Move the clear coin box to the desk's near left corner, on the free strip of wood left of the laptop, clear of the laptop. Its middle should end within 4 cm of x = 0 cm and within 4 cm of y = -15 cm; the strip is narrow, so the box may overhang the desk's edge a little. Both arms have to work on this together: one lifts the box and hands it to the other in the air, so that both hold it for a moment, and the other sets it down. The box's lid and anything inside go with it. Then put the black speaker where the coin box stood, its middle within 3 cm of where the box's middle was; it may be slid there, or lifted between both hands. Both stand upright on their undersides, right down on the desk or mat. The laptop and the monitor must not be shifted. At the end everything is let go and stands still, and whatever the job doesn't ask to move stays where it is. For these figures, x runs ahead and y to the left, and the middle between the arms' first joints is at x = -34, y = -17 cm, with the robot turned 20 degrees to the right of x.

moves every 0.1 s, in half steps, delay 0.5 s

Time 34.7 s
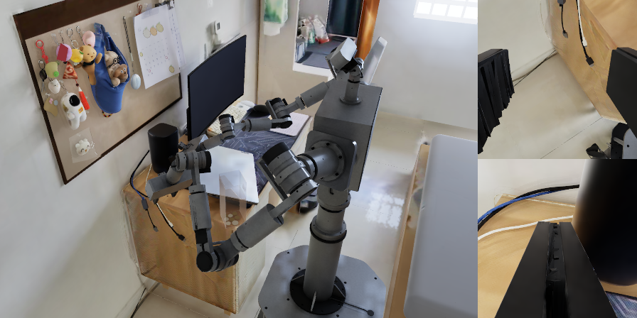C535 R429747607418553521525500597000e550712631 L435725519469582548584500554058e480715438

R492506542500516500500
R480500528500508500500
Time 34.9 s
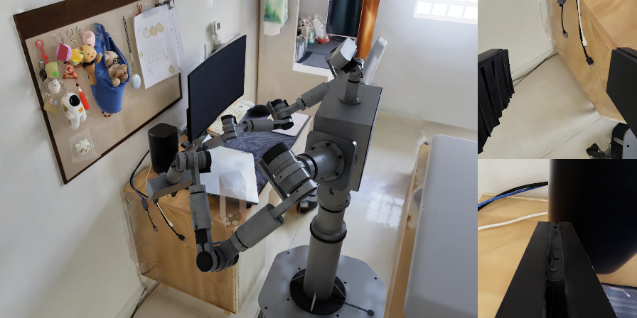C535 R433748613420553529535500594000e552714631 L435725519469582548584500554058e480715438

R474498516
R478488508
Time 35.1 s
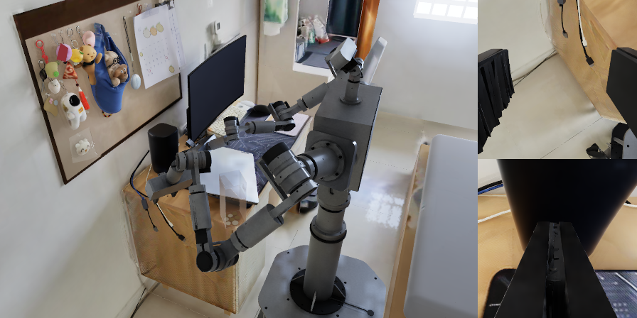C535 R438749619424553539546500589000e553715630 L435725519469582548584500554058e480715438

R482478502
R484478494500496500500
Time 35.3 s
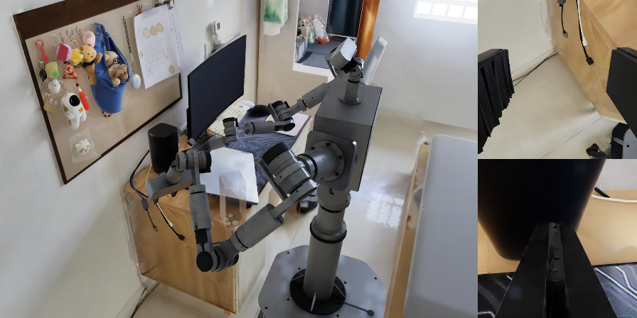C535 R439751624428553545553500585000e552714630 L435725519469582548584500554058e480715438

R484480492500492500500
R484490480500484500500
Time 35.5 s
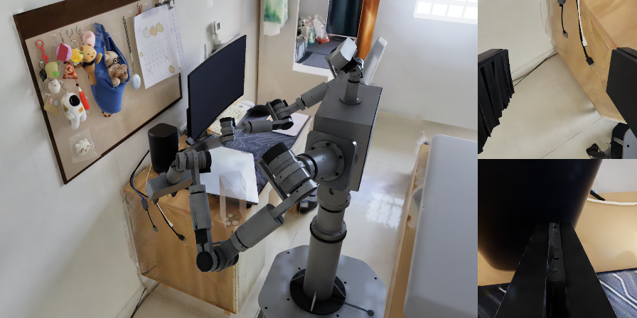C535 R437751626429553546554500584000e551712629 L435725519469582548584500554058e480715438

R484498466500476500500
R482500460500472500500
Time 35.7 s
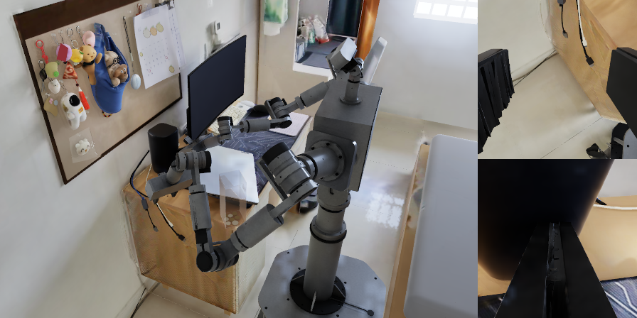C535 R434750627429553546555500584000e549710629 L435725519469582548584500554058e480715438

R480502460500472500500
R476502462500472500500
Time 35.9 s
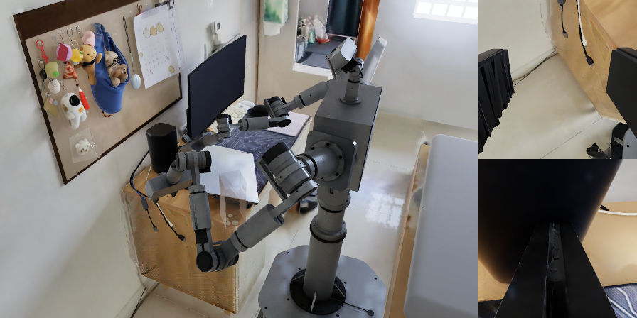C535 R433748626428553545553500585000e548709629 L435725519469582548584500554058e480715438

R472502464500470500500
R478504470500476500500
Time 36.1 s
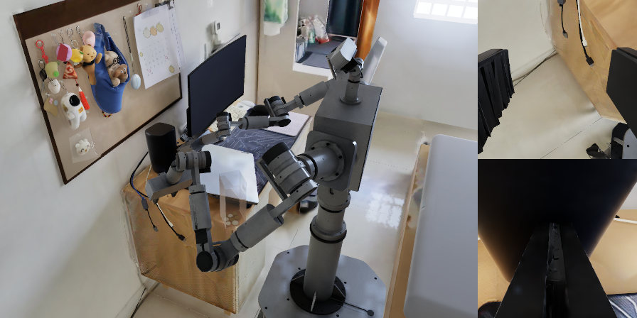C535 R431746623425553539547500589000e548710630 L435725519469582548584500554058e480715438

R486508474500484500500
R498510472500490500500
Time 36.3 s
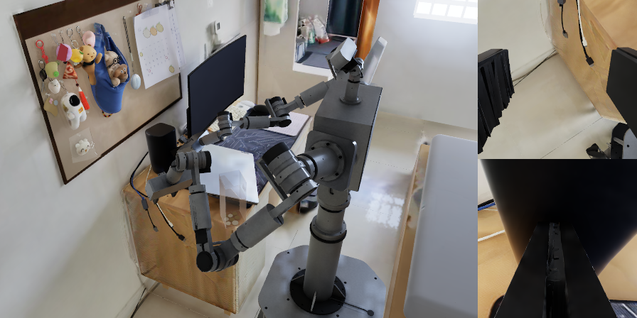C535 R429746619421553531537500593000e549711632 L435725519469582548584500554058e480715438

R508512472
R512506472
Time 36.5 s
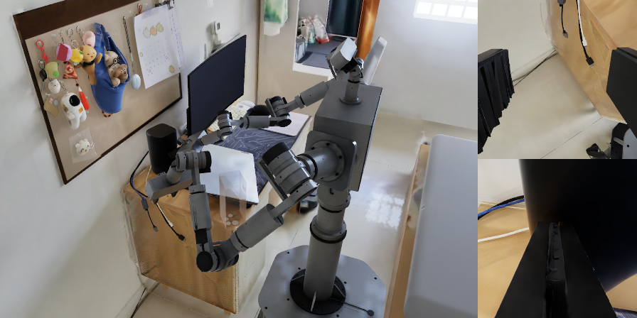C535 R426746614418553522526500597000e549711634 L435725519469582548584500554058e480715438

R514502470
R510500484
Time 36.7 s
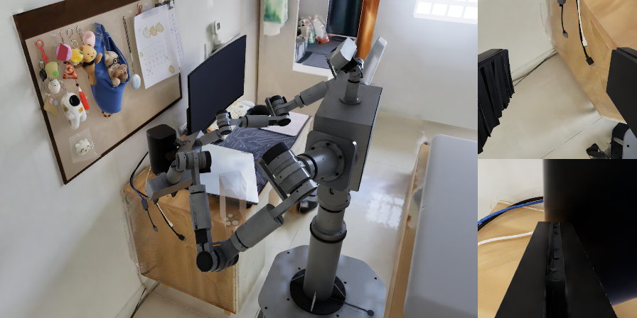C535 R424747611416553515518500598000e549711635 L435725519469582548584500554058e480715438

R504500496
hold
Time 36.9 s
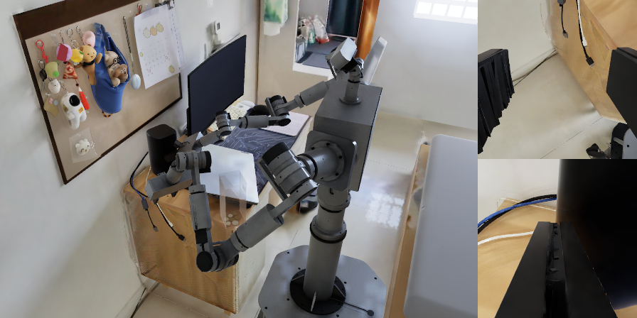C535 R424747609416553513516500599000e549711635 L435725519469582548584500554058e480715438

hold
hold
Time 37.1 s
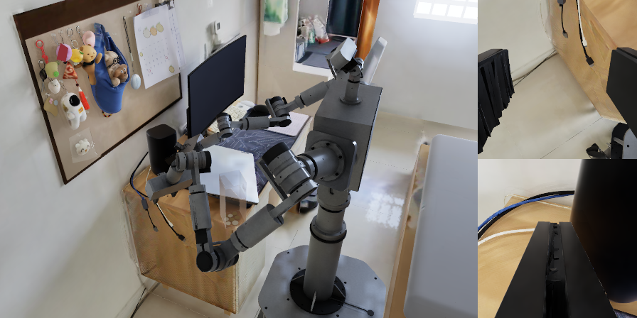C535 R425748606416553513515500599000e549712633 L435725519469582548584500554058e480715438

R510492496500498500514
R522482490500498500506
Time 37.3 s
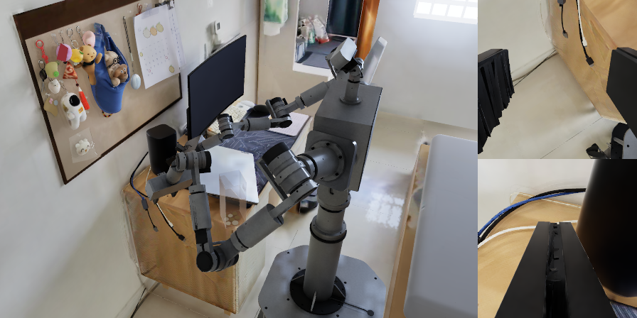C535 R426748604416553512515501599000e550712632 L435725519469582548584500554058e480715438

R546460482500500500507
R566440474500500500509
R572434469500500502536
R570432467498500502532
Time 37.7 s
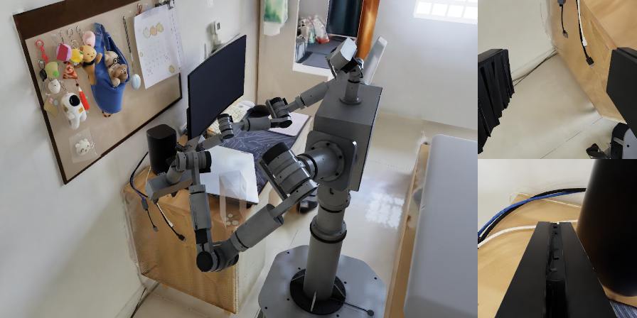C535 R426748604416553512515501599004e550712632 L435725519469582548584500554058e480715438

R550450474498498500522
R528468484500498500513e494496508
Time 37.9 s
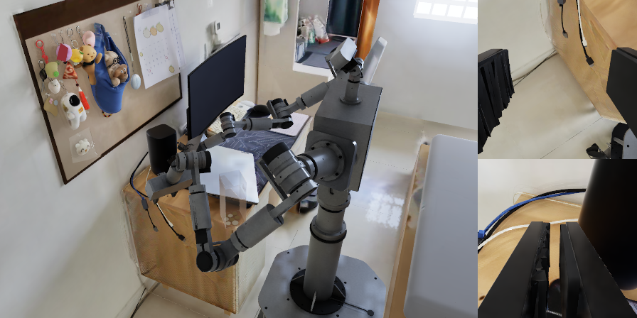C535 R430745603416553512515500599009e552714633 L435725519469582548584500554058e480715438

R512488494e490494510
R502494498
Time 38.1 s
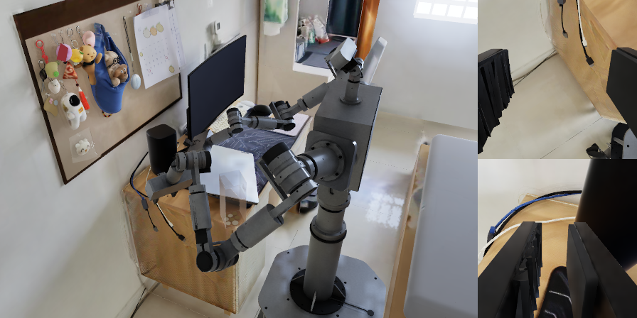C535 R437738600416553513515500599027e555717633 L435725519469582548584500554058e480715438

hold
hold
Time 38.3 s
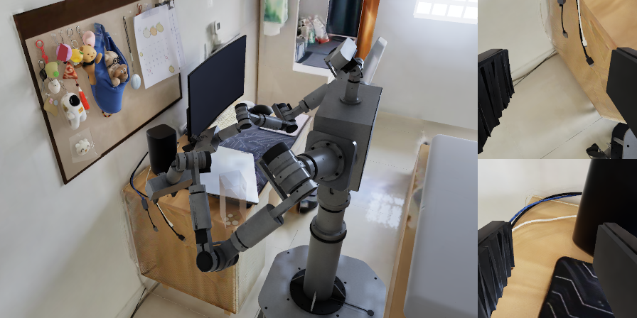C535 R444731597416552512515501599052e556718632 L435725519469582548584500554058e480715438

hold
hold
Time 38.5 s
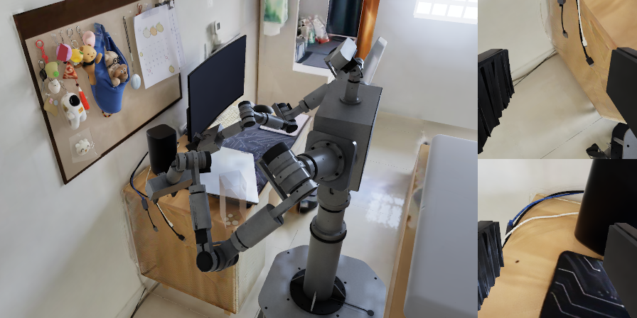C535 R447730595416553512514500599060e556718632 L435725519469582548584500554058e480715438

hold
hold
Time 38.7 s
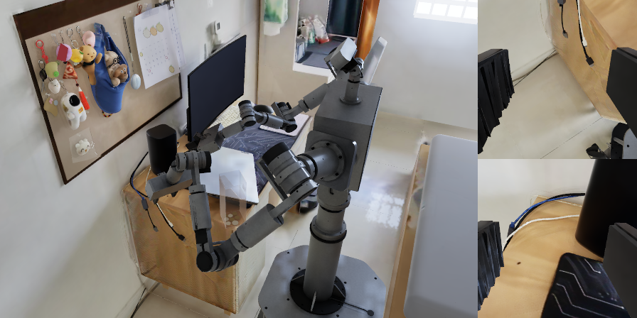C535 R447729595416553512514500599060e556718633 L435725519469582548584500554058e480715438

hold
hold
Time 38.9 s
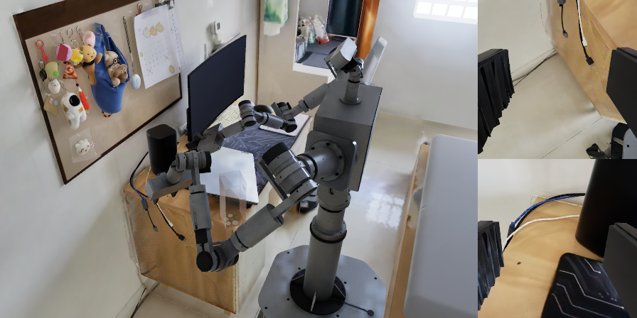C535 R447729595416553512514500599060e556718633 L435725519469582548584500554058e480715438

hold
hold
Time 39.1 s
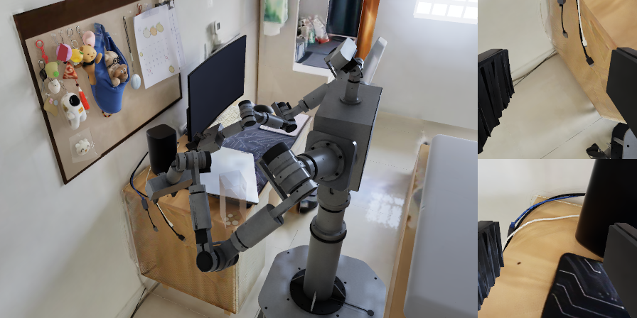C535 R447729595416553512514500599060e556718633 L435725519469582548584500554058e480715438

hold
hold
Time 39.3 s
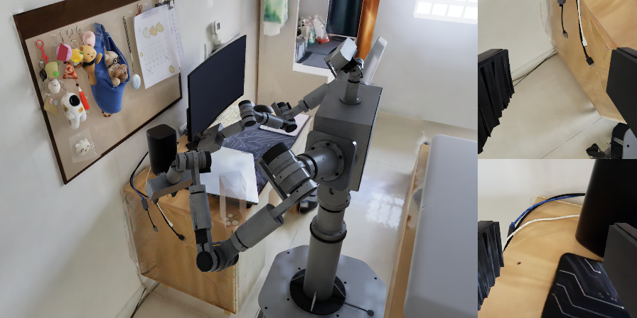C535 R447729595416553512514500599060e556718633 L435725519469582548584500554058e480715438

hold
hold
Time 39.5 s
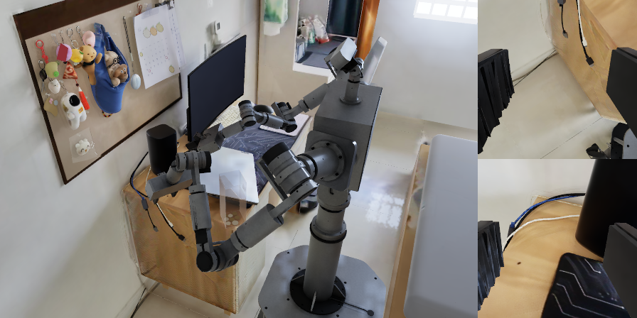C535 R447729595416553512514500599060e556718633 L435725519469582548584500554058e480715438

done
